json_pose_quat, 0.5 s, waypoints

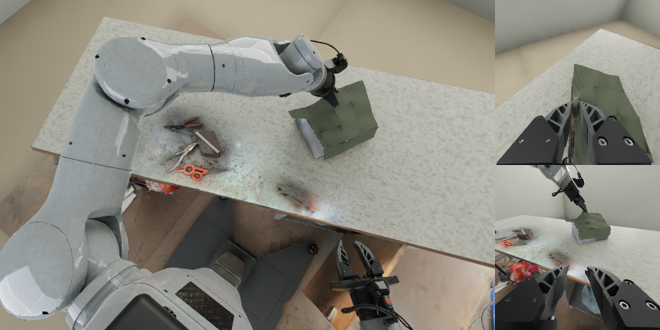R 301 -213 138, 70 58 -42, 64 -77 0, 33. L 664 42 157, 57 -35 -74, -52 -86 0, 9. Camera 181 9 757, 23 17 -96, 58 -82 -1
{"right": {"position": [0.301, -0.213, 0.138], "rotation": [0.184, -0.792, -0.287, -0.506], "gripper": 0.033}, "left": {"position": [0.664, 0.042, 0.157], "rotation": [0.099, 0.899, -0.250, 0.345], "gripper": 0.009}}

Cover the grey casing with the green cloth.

{"right": {"position": [0.301, -0.214, 0.139], "gripper": 0.034}, "left": {"position": [0.679, 0.063, 0.120], "rotation": [0.099, 0.899, -0.250, 0.347], "gripper": 0.000}}
